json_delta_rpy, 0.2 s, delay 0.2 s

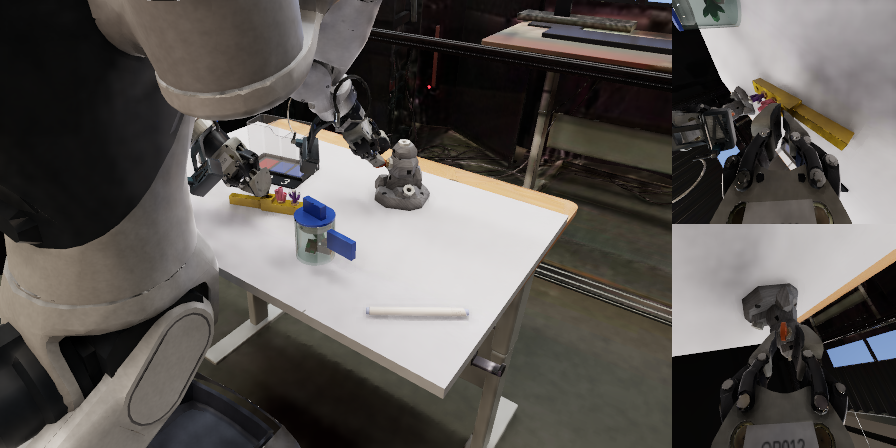R 505 -57 83, 56 -21 -80, 71 63 32, 21. L 340 87 33, 26 -68 -68, -24 64 -73, 0. Camera -253 -539 490, 67 52 -53, 61 -79 0

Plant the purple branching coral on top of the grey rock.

{"right": {"position": {"x": -13.1, "y": 4.4, "z": -2.2}, "rotation": {"roll": 5.3, "pitch": 5.4, "yaw": -0.6}, "grip": 0.17}, "left": {"position": {"x": -0.5, "y": 0.0, "z": 0.0}}}
